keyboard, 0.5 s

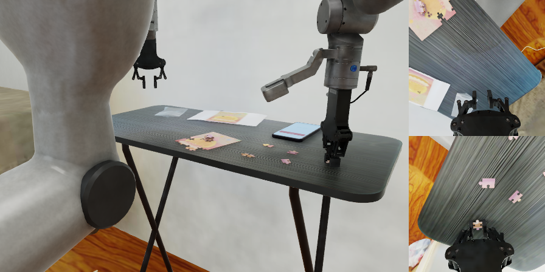R 247 222 614, 0 100 0, -3 0 100, 18. L -150 118 931, 0 100 0, -99 0 -17, 23. Camera 238, 0 28 96, 100 0 0

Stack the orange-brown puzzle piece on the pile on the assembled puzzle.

R> a29 r17 w20 q1 x6 L> x1
